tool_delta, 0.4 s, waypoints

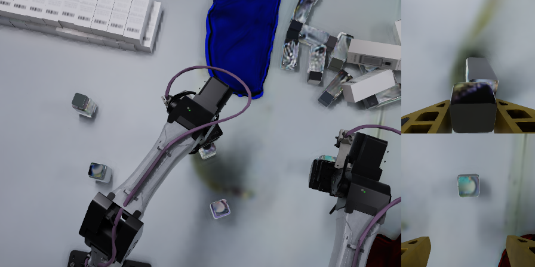R 291 1071 104, 8 97 23, 98 -4 -19, 65. L -9 1137 198, 3 100 2, 88 -3 48, 31. Camera 1259, 0 98 18, 100 0 0

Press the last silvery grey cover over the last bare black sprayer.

R500500500500499500501 L485510498503498507469
